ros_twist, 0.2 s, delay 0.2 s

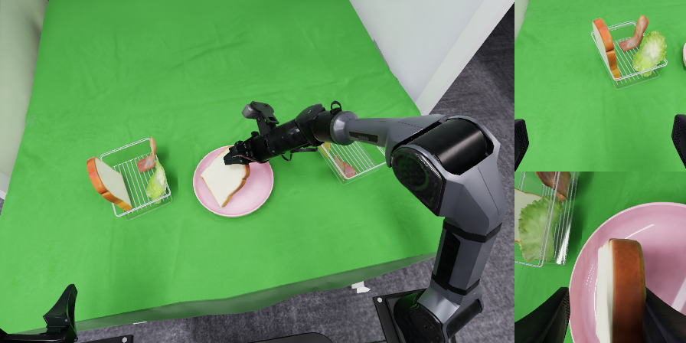R 387 -8 100, 19 74 -65, 36 -67 -65, 44. L 112 309 250, 85 2 -53, -1 -100 -6, 100. Camera 11 1 692, 49 -8 -87, -17 -99 0

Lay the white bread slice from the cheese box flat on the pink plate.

right_twist: {linear: {x: 0.035, y: -0.073, z: -0.036}, angular: {x: -0.01, y: 0.01, z: 0.02}}
right_gripper: {position: 0.046}
left_twist: {linear: {x: 0.000, y: 0.000, z: 0.000}, angular: {x: 0.00, y: 0.00, z: 0.00}}
left_gripper: {position: 0.100}
